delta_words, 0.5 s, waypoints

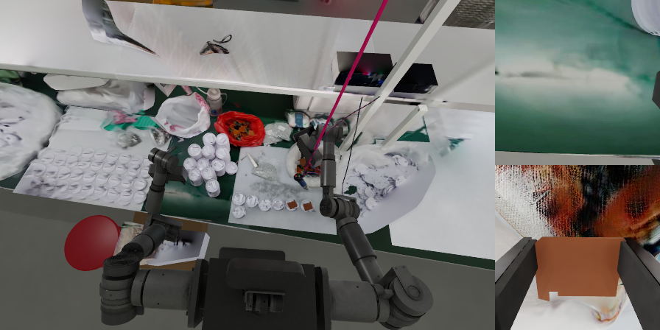R 308 1234 567, 0 100 0, 44 0 -90, 40. L -344 1194 434, 2 100 0, 100 -2 -7, 80. Camera 1289, 1 92 40, 100 -1 0

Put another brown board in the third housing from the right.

R left 3 up 9 away 1 ccw 3 close 10 L right 0
